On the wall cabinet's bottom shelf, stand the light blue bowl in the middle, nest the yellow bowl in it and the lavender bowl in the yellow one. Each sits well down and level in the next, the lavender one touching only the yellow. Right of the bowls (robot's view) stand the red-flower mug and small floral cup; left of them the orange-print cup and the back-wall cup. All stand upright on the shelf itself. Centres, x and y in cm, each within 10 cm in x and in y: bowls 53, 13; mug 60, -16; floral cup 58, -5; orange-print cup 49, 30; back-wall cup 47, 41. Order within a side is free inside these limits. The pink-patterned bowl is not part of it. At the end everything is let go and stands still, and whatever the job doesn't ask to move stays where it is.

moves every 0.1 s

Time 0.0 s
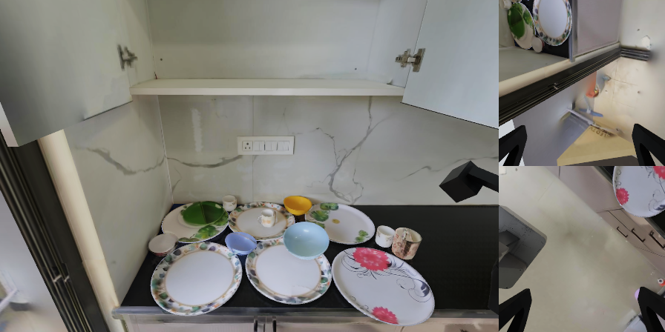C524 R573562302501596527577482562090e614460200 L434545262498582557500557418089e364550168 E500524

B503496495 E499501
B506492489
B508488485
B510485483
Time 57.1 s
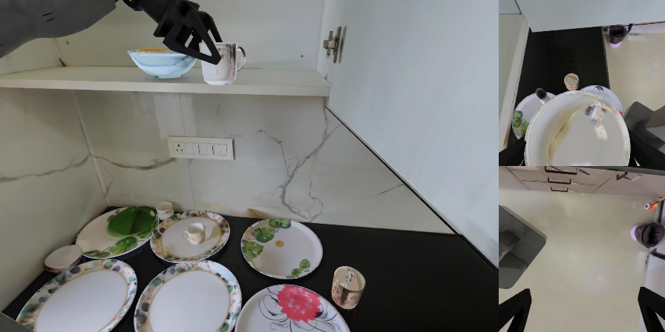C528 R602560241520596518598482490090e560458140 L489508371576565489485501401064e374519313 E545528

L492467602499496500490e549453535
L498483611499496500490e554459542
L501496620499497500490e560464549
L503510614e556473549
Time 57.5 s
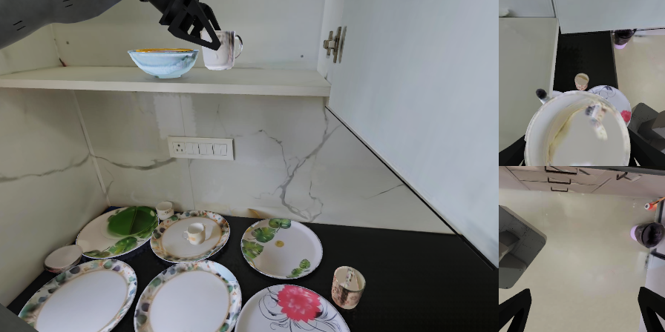C528 R602560241520596518598482490090e560458140 L488505385576564490487501401063e380513317 E545528

L504523609e553481549
L504529596e546488543
L504533582e539494538
L503531568500499501527e532497532
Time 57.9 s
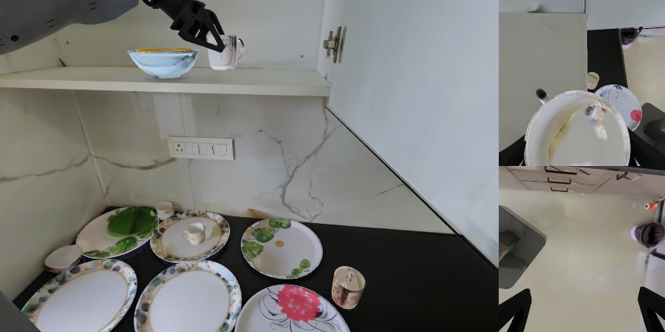C528 R602560241520596518598482490090e560458140 L489506398576564491487501401063e386510322 E545528

L502528553499499501527e525499525
L501523538499499501524e518500518
L501518524499499501506e511501512
L501511509
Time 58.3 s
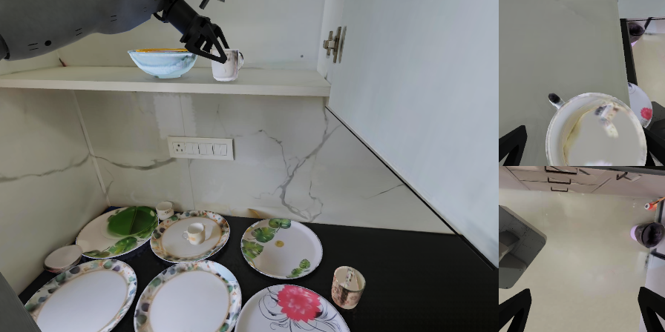C528 R602560241520596518598482490090e560458140 L489513411575565491489500401089e392509328 E545528

hold
L501497498
L501497498
L501498498
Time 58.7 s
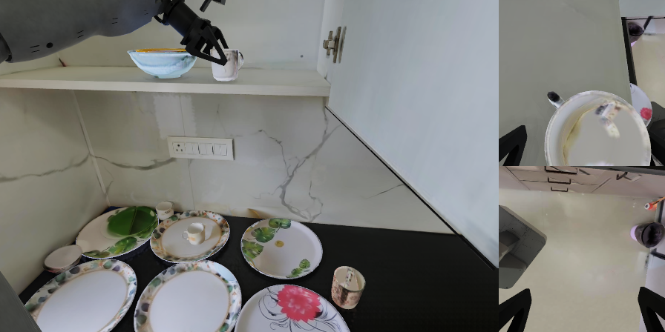C528 R602560241520596518598482490090e560458140 L489513411575565491489499401089e392509329 E545528

L501499499
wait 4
L498498500
L497495500
L492487501
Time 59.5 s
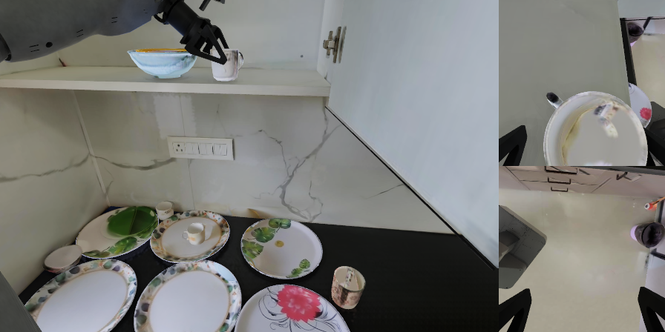C528 R602560241520596518598482490090e560458140 L489513411576565491488500401089e392509328 E545528

L486479502
L484475490503502500500
L484475476505504501500
L491487456508510502460e479495474
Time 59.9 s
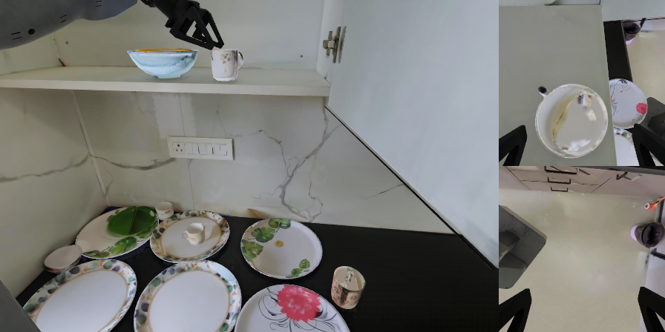C528 R602560241520596518598482490090e560458140 L483505405575566490484503401082e389507324 E545528

L498498445512513502460e475499471
L506514436514516502461
L511523429516519501482e468517472
L519536424517522499500e468525475
